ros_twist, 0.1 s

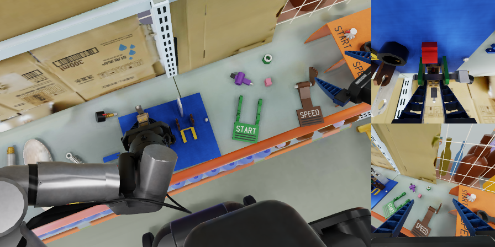R 338 -418 167, 75 30 -59, 37 -93 0, 101. L 392 69 43, 58 -2 -82, 2 100 0, 26. Camera 205 11 846, 18 -6 -98, -33 -94 0

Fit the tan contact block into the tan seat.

right_twist: {linear: {x: 0.000, y: 0.000, z: 0.000}, angular: {x: 0.00, y: 0.00, z: 0.00}}
right_gripper: {position: 0.101}
left_twist: {linear: {x: 0.001, y: -0.001, z: -0.018}, angular: {x: 0.00, y: 0.00, z: 0.00}}
left_gripper: {position: 0.000}
